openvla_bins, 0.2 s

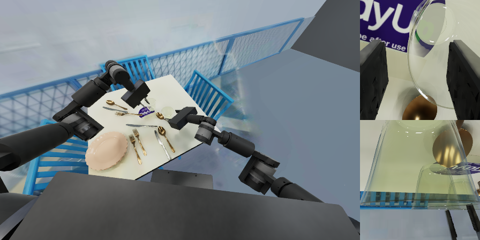R -52 -29 669, -60 -12 79, -68 60 -42, 86. L -240 -109 709, 16 39 91, 59 -77 23, 31. Base. Head 6 54. Camera 609, 0 -57 -82

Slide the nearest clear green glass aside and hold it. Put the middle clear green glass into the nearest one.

126 125 135 132 124 131 254 128 131 132 128 128 128 94 128 128 128 128 128
